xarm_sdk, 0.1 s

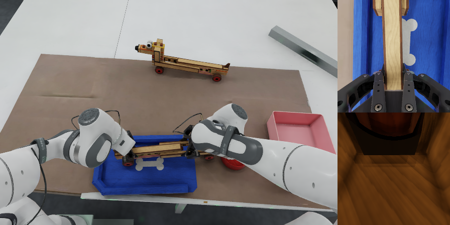R 355 -59 75, -7 48 -88, -99 -13 0, 64. L 321 152 74, 3 -29 -96, -99 -13 1, 32. Camera 0 -1 975, 51 1 -86, 6 -100 2
right.set_servo_cartesian([355.1, -58.8, 74.9, 179.9, 28.8, -82.4])
right.set_gripper_position(623)
left.set_servo_cartesian([320.7, 152.3, 74.3, 179.5, -17.1, -82.2])
left.set_gripper_position(311)

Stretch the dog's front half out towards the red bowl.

right.set_servo_cartesian([359.6, -87.1, 81.9, 180.6, 27.2, -81.9])
right.set_gripper_position(241)
left.set_servo_cartesian([321.2, 155.2, 71.1, 179.6, -17.0, -81.4])
left.set_gripper_position(2)
